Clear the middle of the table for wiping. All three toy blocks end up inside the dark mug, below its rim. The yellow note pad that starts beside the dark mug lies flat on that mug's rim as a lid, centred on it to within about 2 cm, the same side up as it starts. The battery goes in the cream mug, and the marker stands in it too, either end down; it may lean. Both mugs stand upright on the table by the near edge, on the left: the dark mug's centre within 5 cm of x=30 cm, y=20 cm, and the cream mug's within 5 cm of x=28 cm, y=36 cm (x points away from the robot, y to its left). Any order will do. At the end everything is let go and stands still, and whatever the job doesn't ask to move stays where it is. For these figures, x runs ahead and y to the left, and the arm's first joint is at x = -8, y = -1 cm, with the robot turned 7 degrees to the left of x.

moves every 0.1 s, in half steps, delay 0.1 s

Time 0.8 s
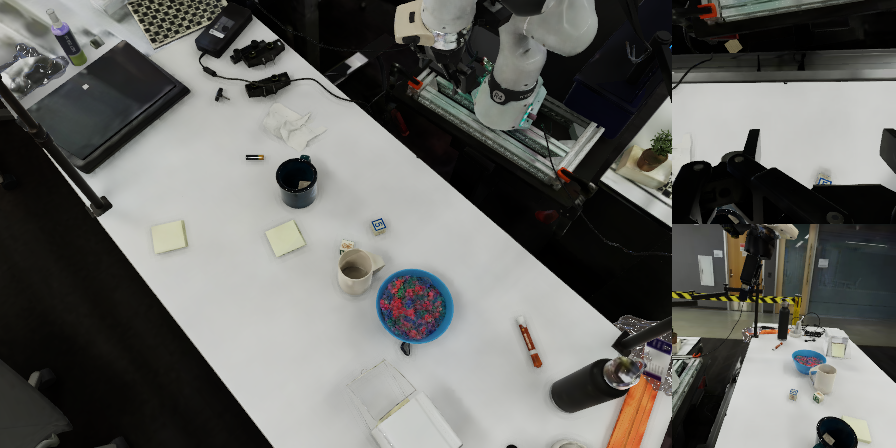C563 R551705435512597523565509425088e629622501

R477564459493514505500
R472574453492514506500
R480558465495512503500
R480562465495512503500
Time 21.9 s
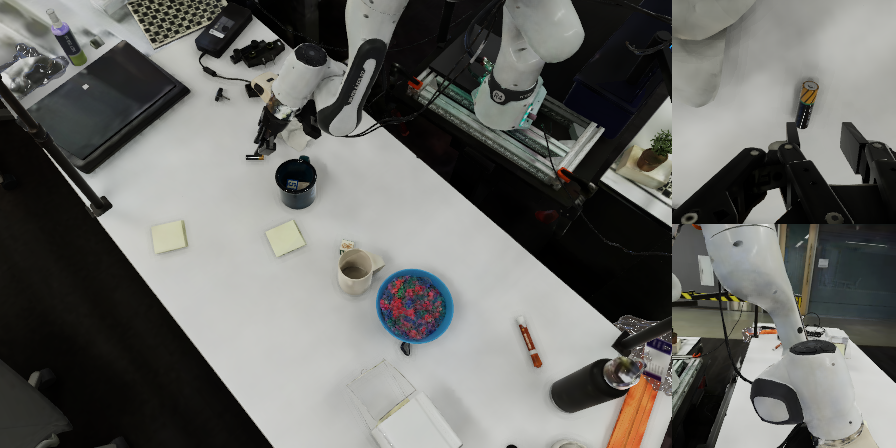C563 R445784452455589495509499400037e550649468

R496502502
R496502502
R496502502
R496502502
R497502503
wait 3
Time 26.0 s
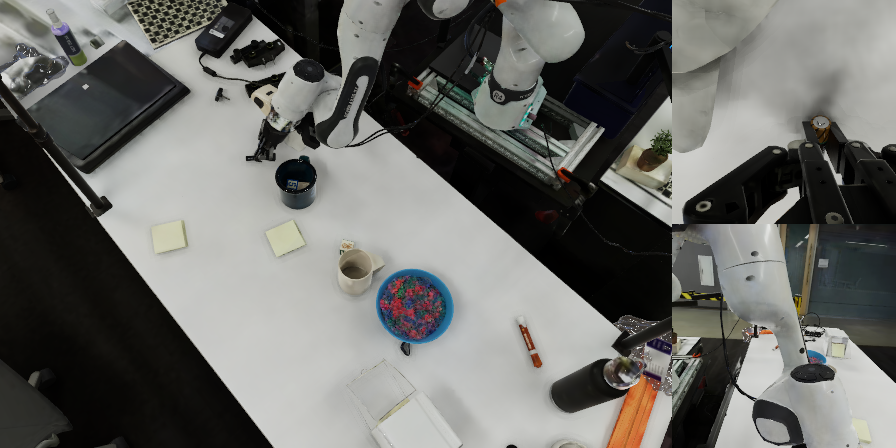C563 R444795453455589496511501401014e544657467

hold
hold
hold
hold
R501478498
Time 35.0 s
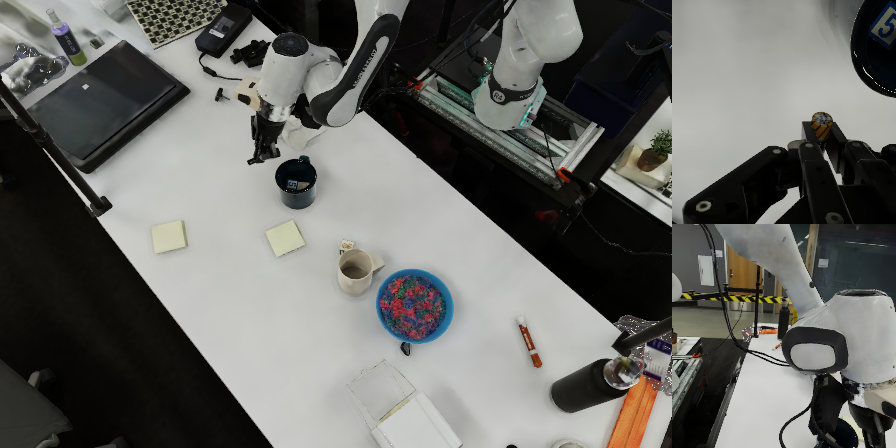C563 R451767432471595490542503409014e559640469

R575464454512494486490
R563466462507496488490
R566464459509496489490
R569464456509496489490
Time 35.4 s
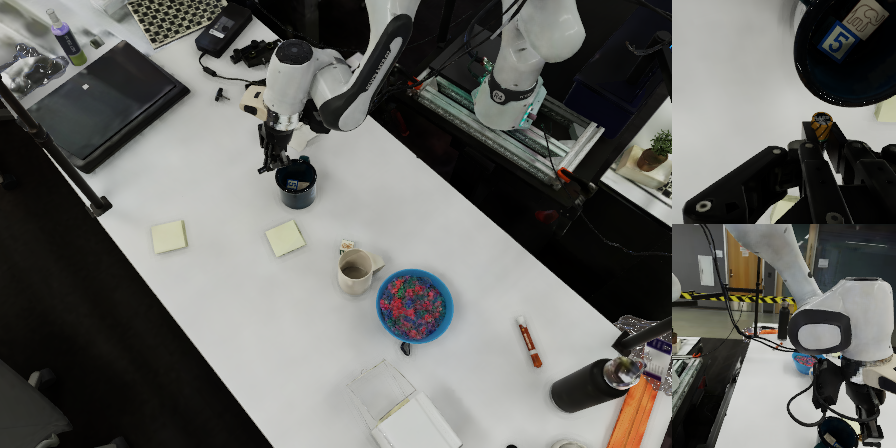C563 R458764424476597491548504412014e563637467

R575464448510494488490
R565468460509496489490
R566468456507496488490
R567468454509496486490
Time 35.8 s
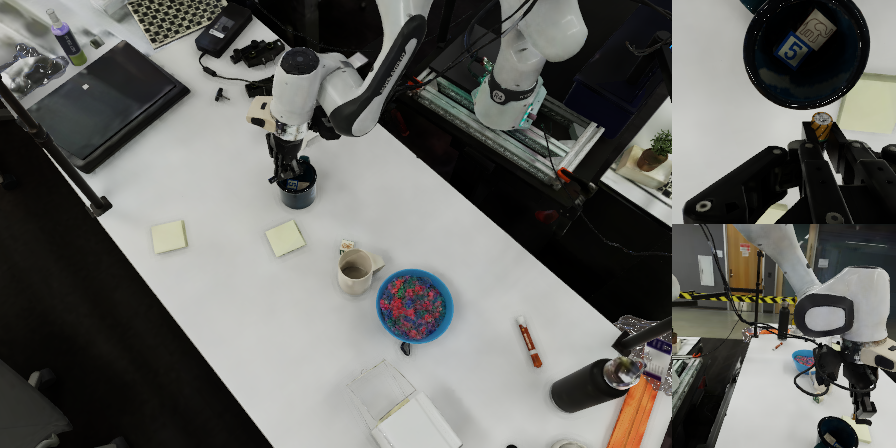C563 R466761415481598493553505415014e566635465

R572468445510494488490
R557470457509496489490
R557470451509496489490
R556470448509496489490
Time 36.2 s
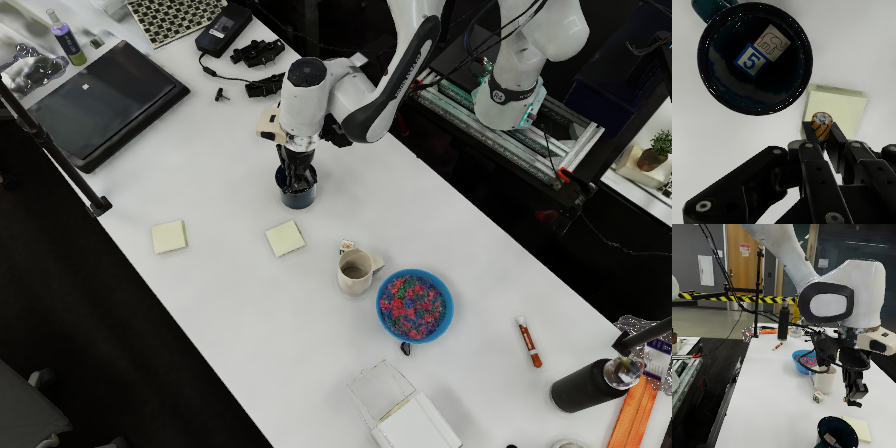C563 R475759407486599495558504418014e569633463

R560470441510494488490
R550472453509496492490
R551472449509496492490
R555472447511494491490
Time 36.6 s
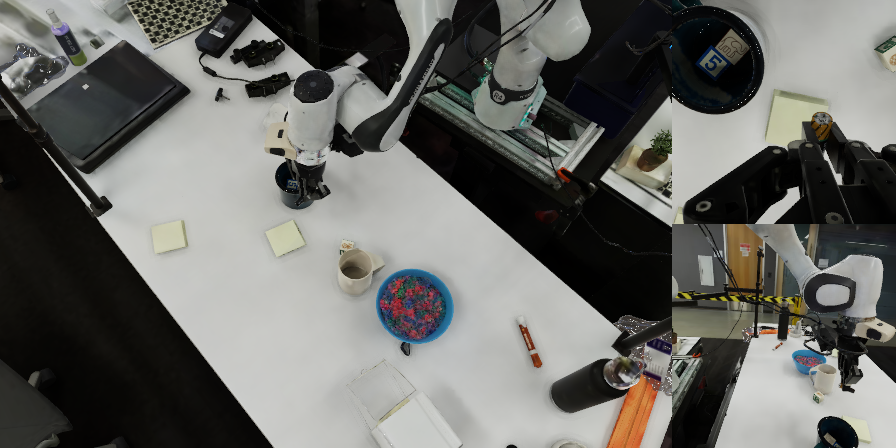C563 R482757398491600497562504422014e571633461

R561472439510494488490
R548474452509496489490
R549476447511496491490
R552480444511496491490
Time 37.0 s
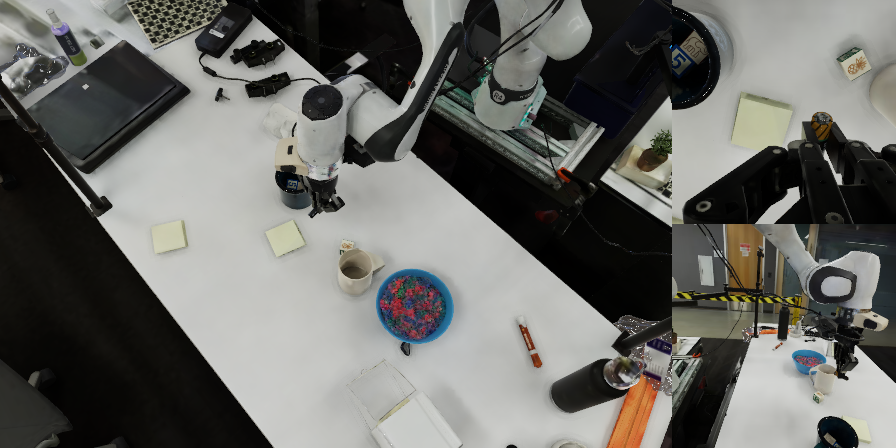C563 R490754389496600500567503426014e573633458

R557482435512494489490
R545488446509496492490
R546492442509496492490
R547494440511496491490
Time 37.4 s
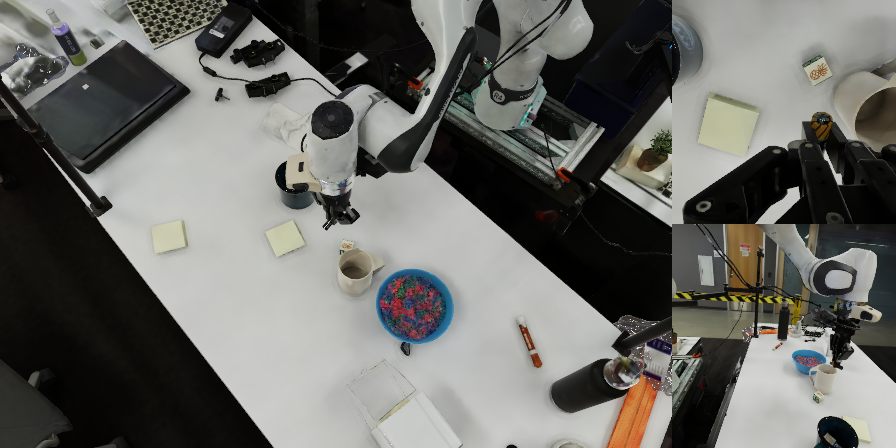C563 R498752381500600503571502430014e574634455

R552496432510494488490
R540496443511496491490
R538508446511496491490
R533516455511496491490
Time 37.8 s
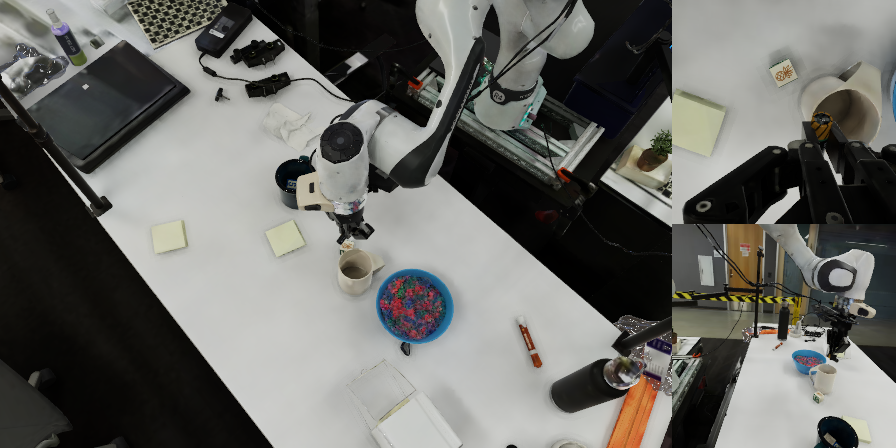C563 R505752372504600506575501434014e573636452

R530522458509496492490
R526522462509498492490
R521516468508500494490
R514516480508502496490
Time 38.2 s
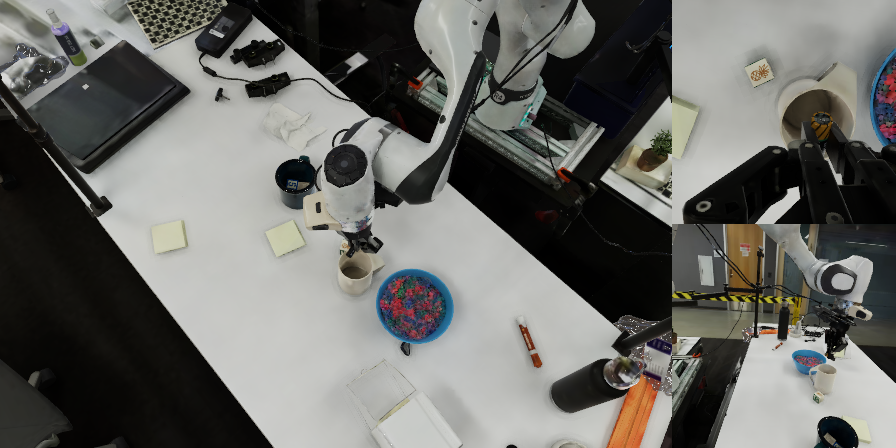C563 R509756367508599508578499437014e571639448

R507514488507502498490
R504514495506504500490
R503514497506504500490
R503514497506504500490
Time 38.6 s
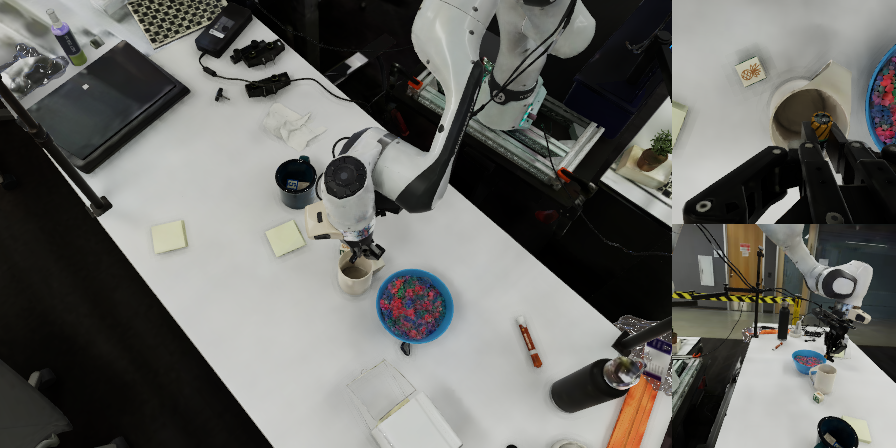C563 R510759366509599509578499438014e570641446

R501516496504504501490
R501514496504504501490
R501508493503504503490
R499502492503504503490
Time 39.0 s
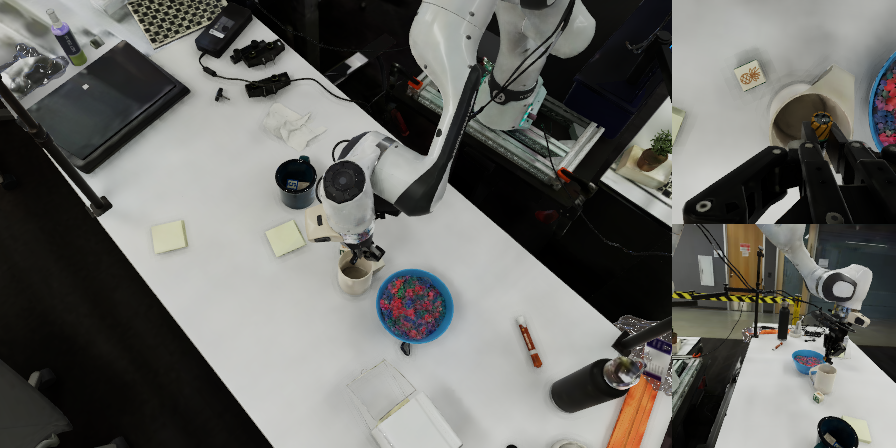C563 R510761366510599510578499438014e569642446

R499498492503506503490
R499498492503506503490
R501498493503506503490
R501498493503504503490
R501498493503504503490
R501498493503504503490
R501498493503504503490
R501498493503504503490
R501498496
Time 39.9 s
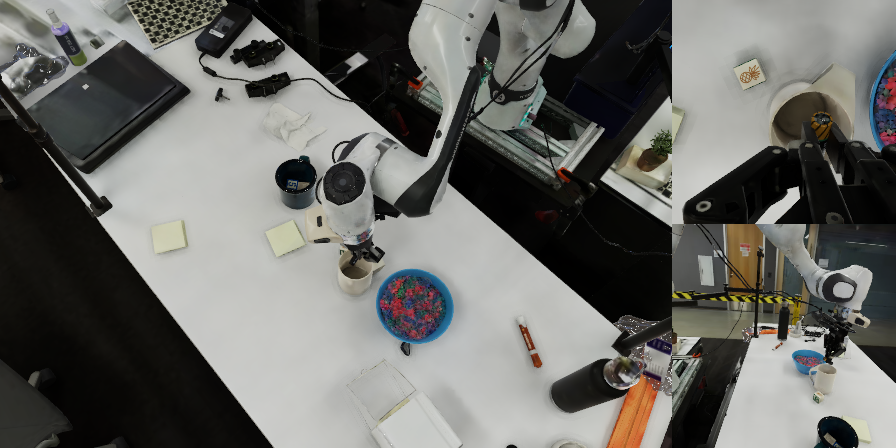C563 R510761365509599510578499438014e569642445

hold
hold
R499500504
R498500506
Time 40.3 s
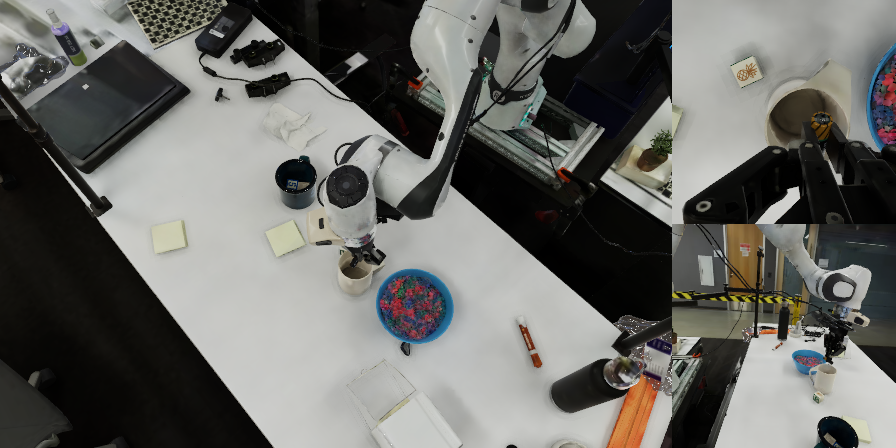C563 R510761364508599510578500437014e569643445

R499500504
hold
hold
hold
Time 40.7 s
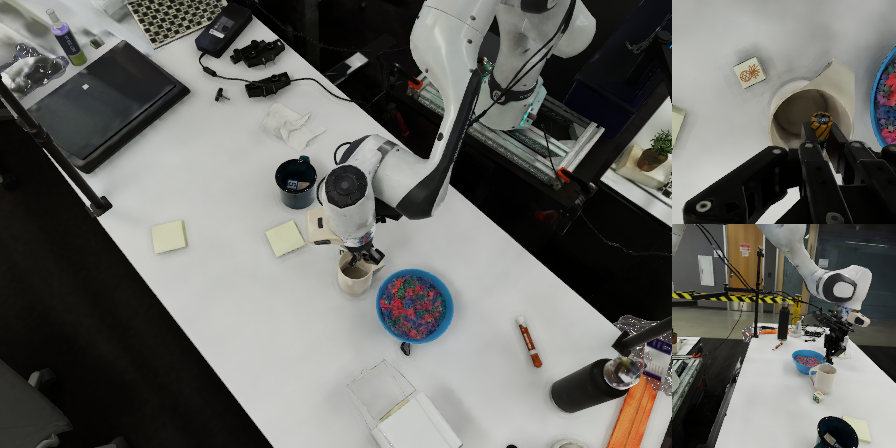C563 R510761365508599511577501437014e569643445

hold
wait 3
R500516500
R500534497
R500552497
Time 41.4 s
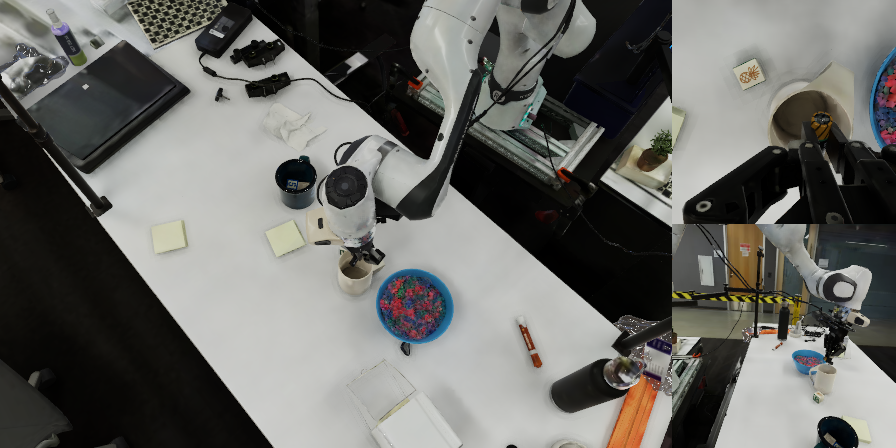C563 R511762365509599512577501437014e569644444

R497564495
R495566493
R494560492
R495546491
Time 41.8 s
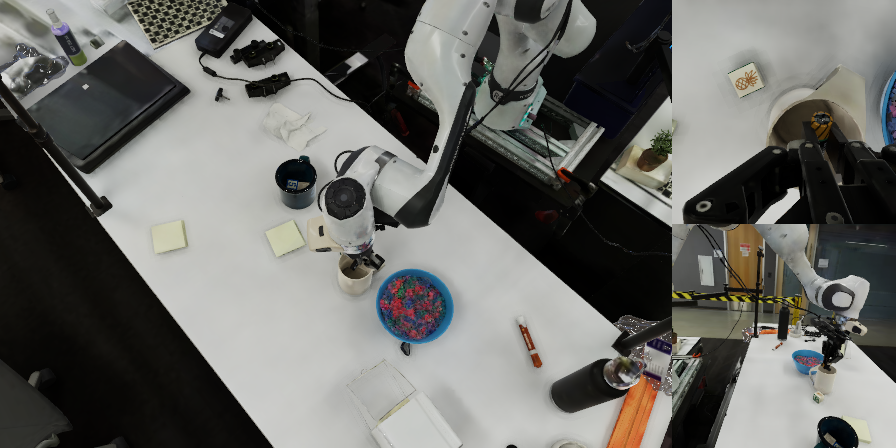C563 R511771366510599513577501437014e567647442

R495536491
R493526489
R493522489
R494516492
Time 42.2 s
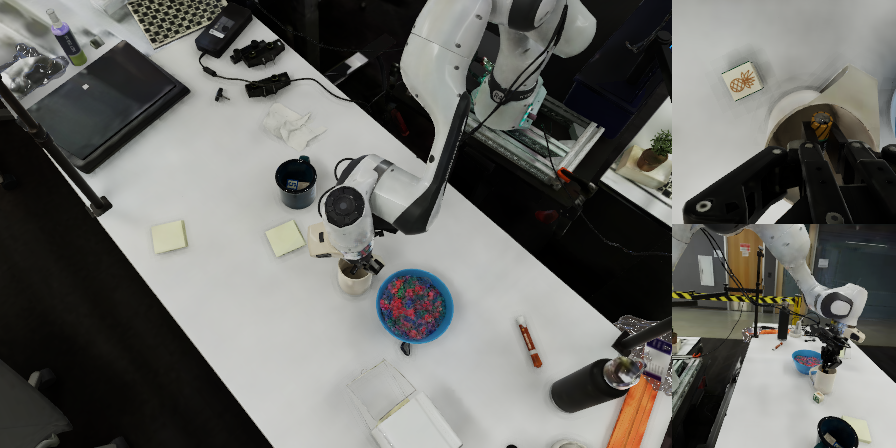C563 R511776366510599513577501437014e565649441

R494516492
R494518492
R494520492
R496520492
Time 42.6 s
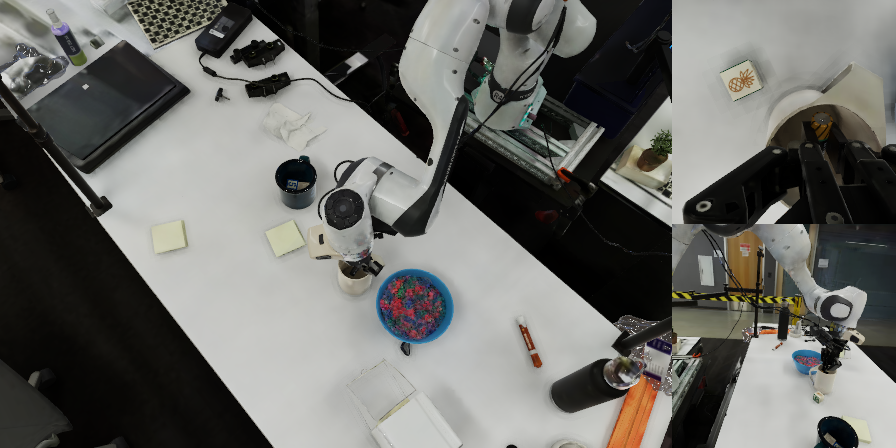C563 R511778366510599513577501437014e565650440

R496514492
R496508492
R494504492
R494502492
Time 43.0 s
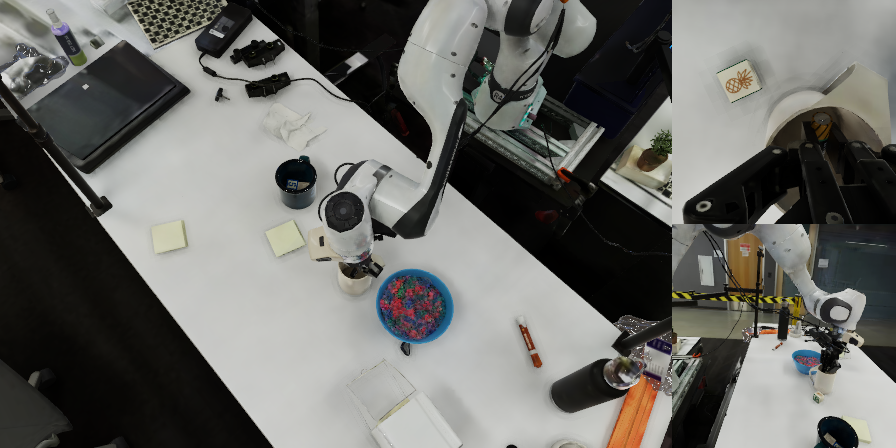C563 R511780365510599513577501437014e564651440

R494502492
R495504493
R495504493
R495504493
R495504493
R495504493
R495504493
R498504496
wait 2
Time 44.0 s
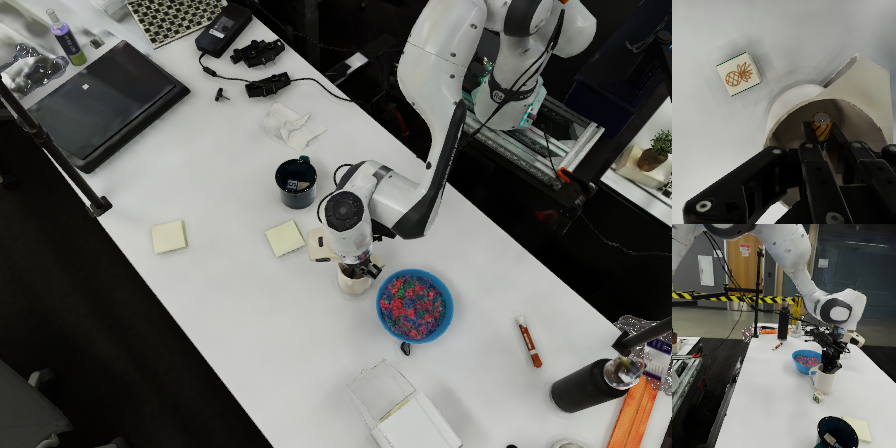C563 R510780365509599512577500437014e564651439

hold
hold
hold
R503498503500500500514
R502498504500500500509
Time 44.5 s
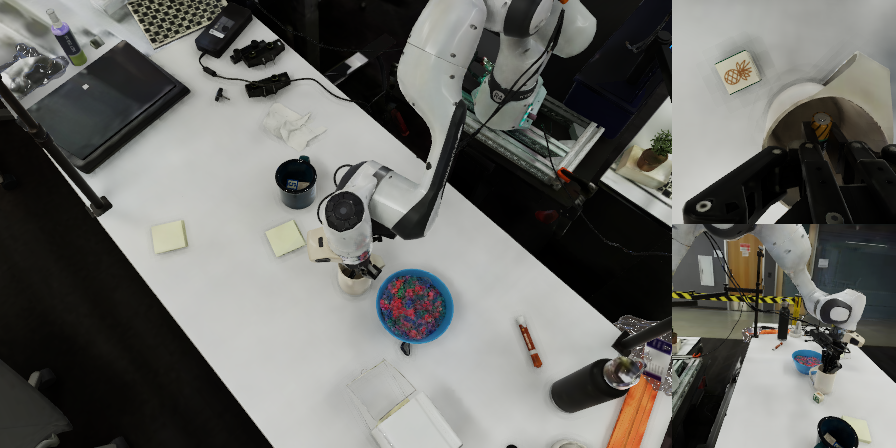C563 R510780364509599511577500437014e564651439

R502498504500500500509
R502498504
R503498503
R503498503
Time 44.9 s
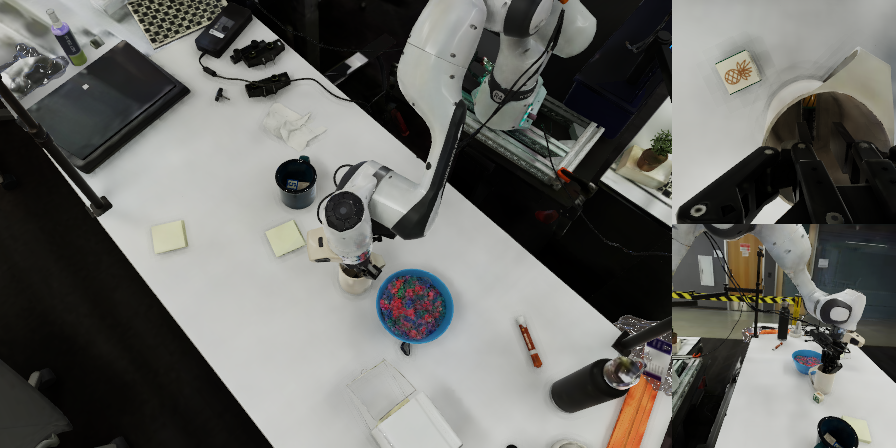C563 R510780364509599511577501437022e564651440

R503498503
R503498503
R503498503
R503498503
R505478504
R505456507
R506430508
R511412512
R532402511497494497500
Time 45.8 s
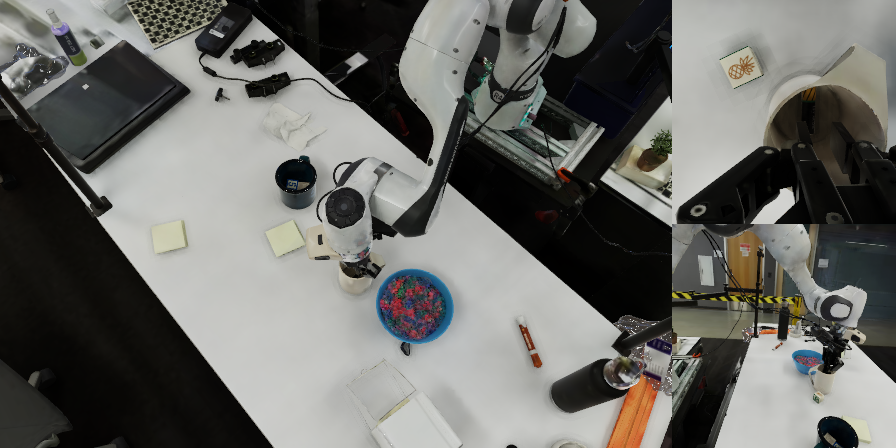C563 R509774364507599511577501437022e566648441

R553400505491486498500
R582424496490480497500
R601446491487476497500
R607468485484474497500
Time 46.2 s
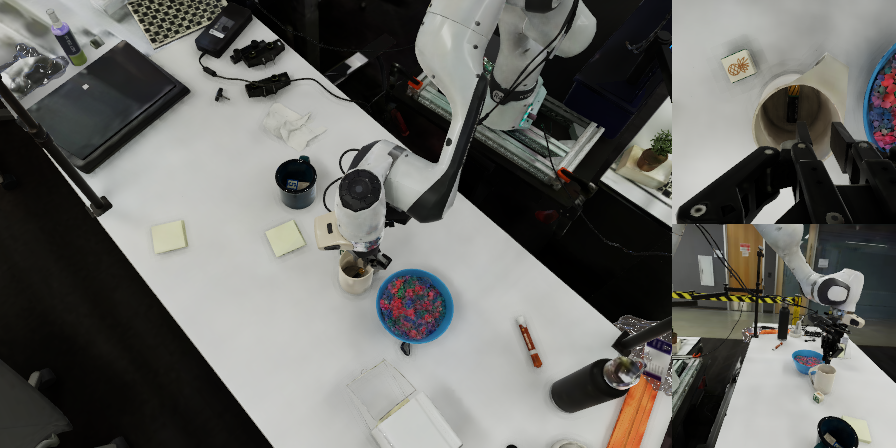C563 R516762362504600507581501442022e572641445

R582484493487480497500
R579492493487480497500
R578494487486478498500
R589494481483474499500
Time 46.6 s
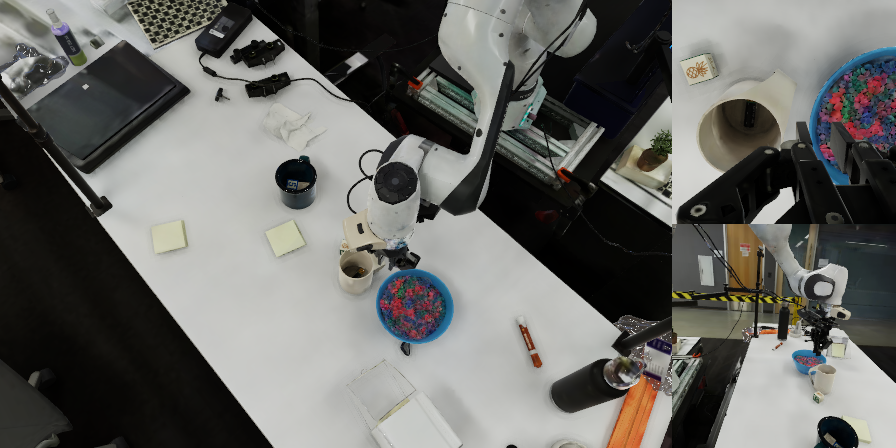C563 R528762359503600502587498450022e577636447

R573492485487480500500
R575492485487480500518
R578492482486478498518
R587494477484474500515
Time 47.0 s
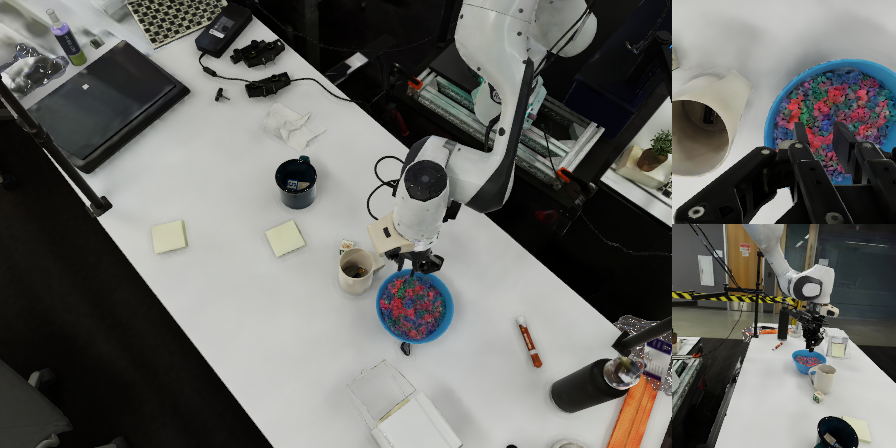C563 R539763355502600496591496459036e581633448

R569492483487480500505
R572494482487480500500
R575494479486478498500
R585496477484476500500
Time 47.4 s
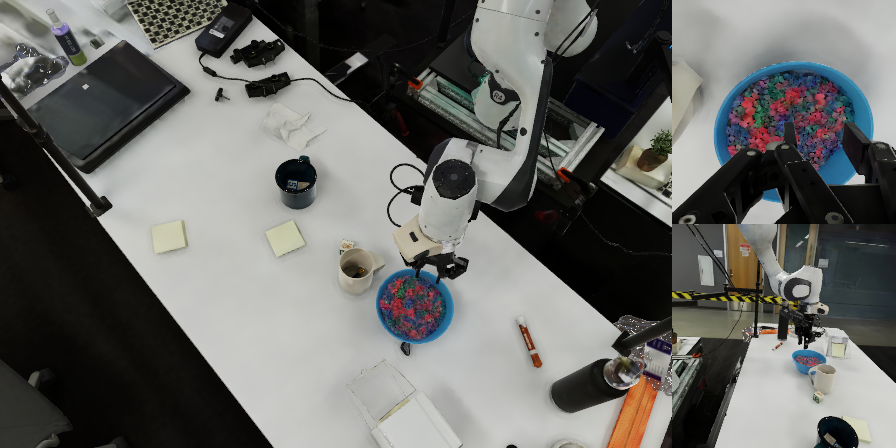C563 R551764351502599490595495468041e584632449

R567496483487480500500
R569496483489480501500
R572498479486478501500
R580498473485476503500
